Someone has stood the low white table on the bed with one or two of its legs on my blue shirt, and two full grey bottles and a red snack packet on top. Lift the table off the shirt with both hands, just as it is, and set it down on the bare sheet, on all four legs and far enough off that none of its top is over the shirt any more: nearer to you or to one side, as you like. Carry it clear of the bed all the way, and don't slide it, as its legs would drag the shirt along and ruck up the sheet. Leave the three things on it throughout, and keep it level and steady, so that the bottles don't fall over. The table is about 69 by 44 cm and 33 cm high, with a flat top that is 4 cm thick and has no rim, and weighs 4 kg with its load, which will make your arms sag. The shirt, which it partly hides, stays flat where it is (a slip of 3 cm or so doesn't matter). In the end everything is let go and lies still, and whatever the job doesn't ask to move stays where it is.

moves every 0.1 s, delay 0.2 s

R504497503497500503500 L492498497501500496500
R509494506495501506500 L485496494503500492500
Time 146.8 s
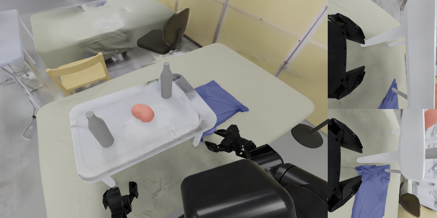C553 R565715361444556561573499568082e617670240 L444717296474558577595500532082e492668171

R515490513492502510500 L473493490505499488500e481498496
R516489515489502514500e517499527 L468493487506499484500e474498496
R518487520489503514500e519498533 L461492486505499483500
R521489521489503512500 L460491487505498483500
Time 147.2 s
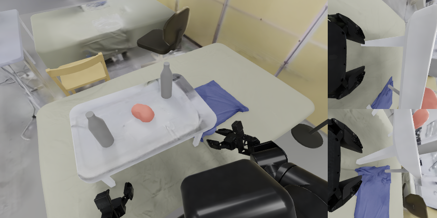C553 R567712363437554555572516567082e618671245 L439715294484557580594484530082e488668171

R511491515493502509500 L471492492504498490500
R509490518494502508500 L471491493504499491500e475497500
R506488519490501512500 L470491493505500486500e467496503
R508488519493502509500e506497528 L469492493503499490500
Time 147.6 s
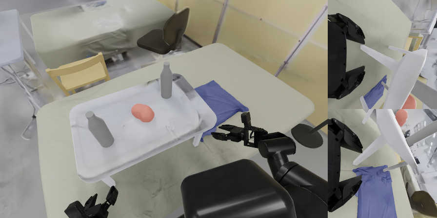C553 R572708369429550549569538561082e623671258 L427712290497553584587460529082e478669173

R507488520493502509500e505496528 L470491497504499489500
R505488521490502511500 L469488499506500486500
R504487520493502509500 L469489498504498490500
R501486520493502510500 L472488503504499489500
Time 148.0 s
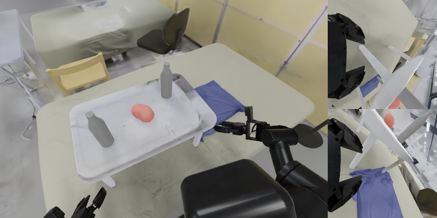C553 R574704376423546545564553555082e624670268 L417709288505549587580446526082e468668176

R499485521490502513500 L471486507506500485500
R501486519493502510500 L472487506504499490500
R498485519493502510500 L476485511504499489500
R494483520490501512500 L476482515506500485500
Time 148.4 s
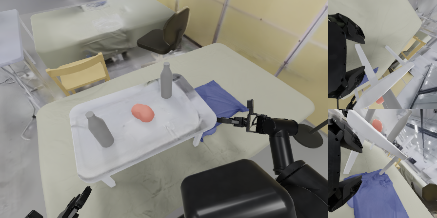C553 R574698384417538542555570546082e622669282 L404704290512542590568430523082e455667184

R495484518493501510500 L479484513505500489500
R491483518492501511500 L482482518505500488500
R485481519489502514500e493487531 L484477525506500483500
R483476521489502514500e492486532 L483471530507499483500
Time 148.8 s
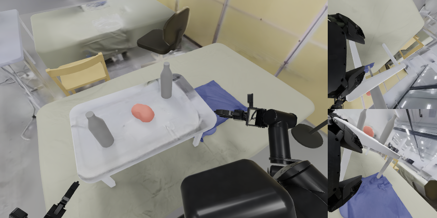C553 R572692390413530539544582536082e619665293 L397699295519533592553417519082e444663193

R486482518489502512500 L487471530506500484500e472482528
R488485514492501510500 L492479523504500488500e478483518
R487483514492501511500 L493481522504500489500
R485483513490501512500 L496480525505500486500
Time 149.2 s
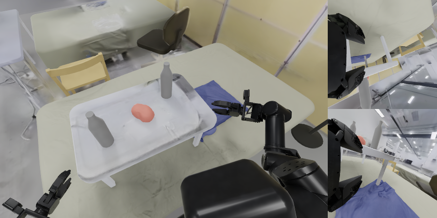C553 R566685397410521538531592524082e616662302 L392689305524522595535407512082e435659204

R487484512492501511500e496489515 L497480523505500488500
R490488510493502510500 L497481520504500490500
R492493508493502508500 L500486518504500490500e489487515
R491491507494501509500 L500486517504500490500e490487512
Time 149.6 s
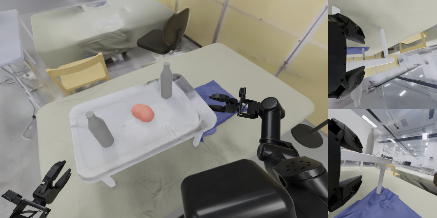C553 R561679402408511537517598513082e613658310 L390682313527512596519402507082e430654212

R493493506495501507500 L499493512502500492500
R496495504497500504500 L499495508501500496500
R498496503497500503500 L500494506501500497500
R498497503498500502500 L501495506501500497500
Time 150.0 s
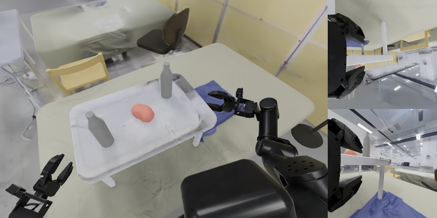C553 R558676404407504538506600504082e611655313 L390677319528504596507400502082e426649218

R496497503498501502500e506497500 L501495507501500497500
R496496503498501502500e507497500 L500495507501500497500e495492504
R498505501497500501500 L501495507501500497500e494491504
R497502501497500502500 L500499505500501497500
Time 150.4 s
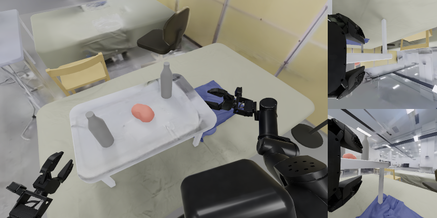C553 R557673406408502539503600502082e612654314 L390674322528501596502400500082e425647220

R498499502 L501499504
R499497501 L500498502
Re504498500
Re505498500
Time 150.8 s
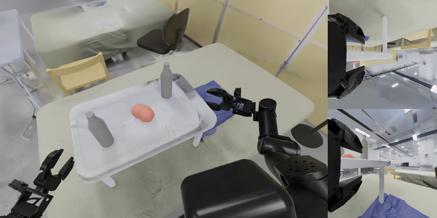C553 R556674406408502539502600500082e613653314 L390674323528500596500400500082e424645222

R501506499
R500505499
hold
hold
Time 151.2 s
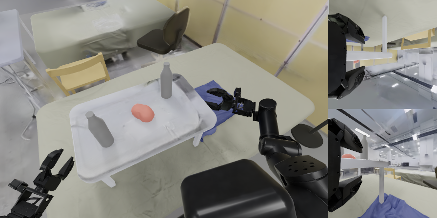C553 R556673406408501539501600500082e614653314 L390674323528500596500400500082e424645222

hold
hold
hold
hold
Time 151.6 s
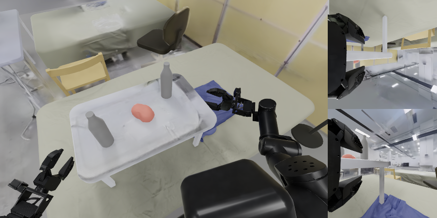C553 R555673406408501538501600500082e614653314 L390674323528500596500400500082e424645222

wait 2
R490499501 L504500510
R480499501 L509499519
R471496502 L514497528
R470494504e488506500 L515496530
